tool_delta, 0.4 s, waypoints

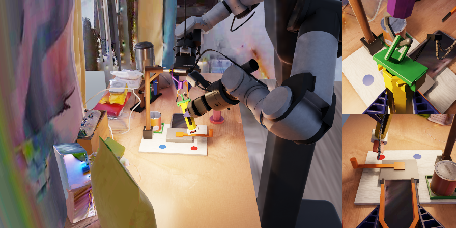R 46 633 1279, -6 38 -92, -100 0 7, 41. L 56 620 1063, -54 62 57, 72 -3 70, 28. Camera 759, 0 51 86, 100 0 0

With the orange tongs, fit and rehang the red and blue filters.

R499500492499500500498 L501499494501495501472
